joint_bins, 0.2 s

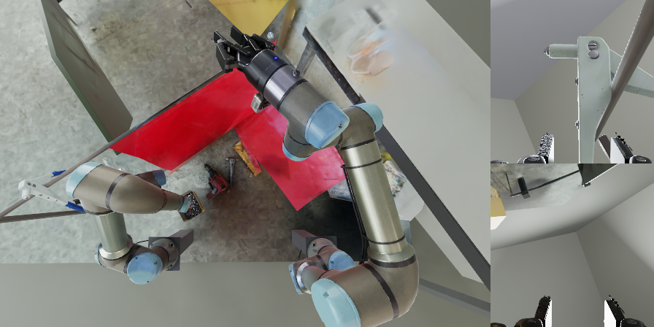R joints 108 -77 67 -159 -70 17, 641 45 1159, 76 62 -19, -54 77 35, 44. L joints 71 -46 139 -231 46 -180, 287 642 750, -27 83 48, 73 51 -46, 46. Camera 290 11 1568, 15 -2 -99, 0 -100 2

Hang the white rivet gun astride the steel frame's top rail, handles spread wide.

done
